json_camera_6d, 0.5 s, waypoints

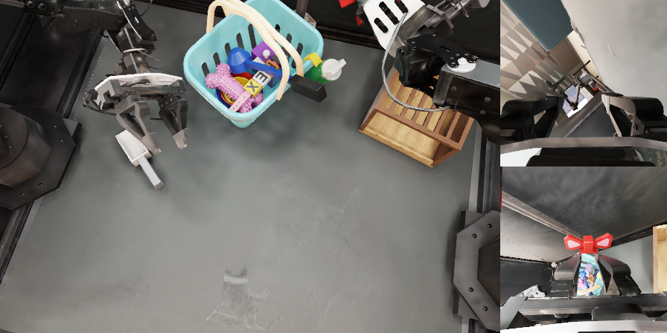R 175 -244 539, -20 -72 66, 73 34 59, 33. L -126 -34 568, 36 93 1, 52 -21 83, 59. Camera 700, -1 -29 -96
{"right": {"position": [0.175, -0.244, 0.539], "rotation": [0.656, -0.601, -0.457, 0.728, 0.343, 0.594], "gripper": 0.033}, "left": {"position": [-0.126, -0.034, 0.568], "rotation": [-0.774, 0.294, 0.561, 0.522, -0.206, 0.828], "gripper": 0.059}}

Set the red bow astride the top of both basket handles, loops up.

{"right": {"position": [0.054, -0.265, 0.505], "rotation": [0.131, -0.569, -0.812, 0.821, -0.397, 0.411], "gripper": 0.000}, "left": {"position": [-0.127, -0.034, 0.569], "rotation": [-0.774, 0.293, 0.561, 0.522, -0.205, 0.828], "gripper": 0.060}}
